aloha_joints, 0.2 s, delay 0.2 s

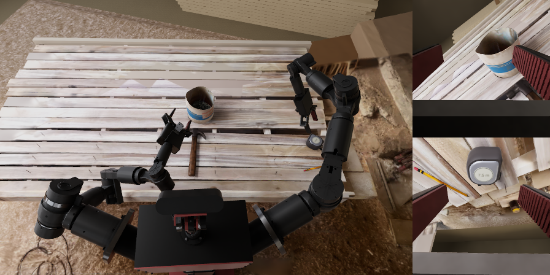R joints 0 40 -13 -46 94 104 -39, 485 -623 252, -34 -47 -82, 81 -58 -1, 84. L joints 41 98 -34 -112 30 104 -28, 494 48 392, 91 -24 -34, -40 -74 -55, 84. Camera -197 -33 1360, 50 -2 -86, -5 -100 0
[0.719, 1.716, -0.596, -1.950, 0.515, 1.817, -0.487, 0.98, 0.006, 0.700, -0.223, -0.805, 1.633, 1.817, -0.674, 0.98]

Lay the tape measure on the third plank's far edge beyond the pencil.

done
